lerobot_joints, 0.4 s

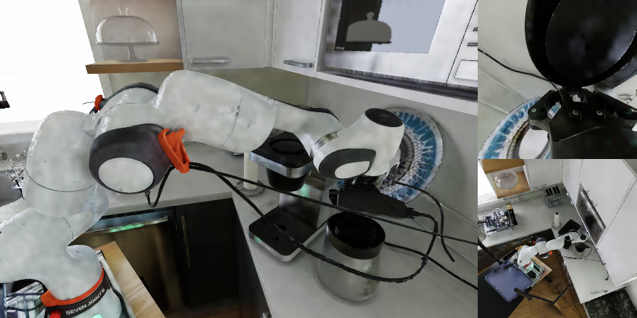R joints -61 34 32 -84 0 124 -65, 636 -395 146, 29 14 -95, -48 88 -2, 30. Camera 26 -571 601, 61 66 -44, 72 -69 -2
{"j1.pos": -61.3, "j2.pos": 34.4, "j3.pos": 32.1, "j4.pos": -84.1, "j5.pos": 0.0, "j6.pos": 124.5, "j7.pos": -65.5, "grip.pos": 35}

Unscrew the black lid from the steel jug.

{"j1.pos": -62.9, "j2.pos": 33.6, "j3.pos": 33.8, "j4.pos": -86.1, "j5.pos": 2.0, "j6.pos": 123.6, "j7.pos": -69.0, "grip.pos": 0}
